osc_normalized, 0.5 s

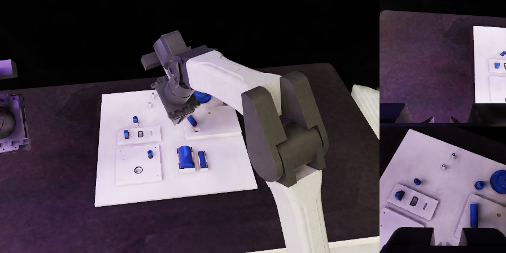R 472 -99 95, 49 16 -86, 30 -95 0, 6. L 378 227 192, 64 0 -77, 0 -100 0, 25. Camera -128 -10 731, 67 -14 -73, -21 -98 -1

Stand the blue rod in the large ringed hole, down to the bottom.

[0.185, -0.038, -0.028, 0.108, -0.302, -0.015, 0.17, 0.000, 0.000, 0.000, 0.000, 0.000, 0.000, 0.32]
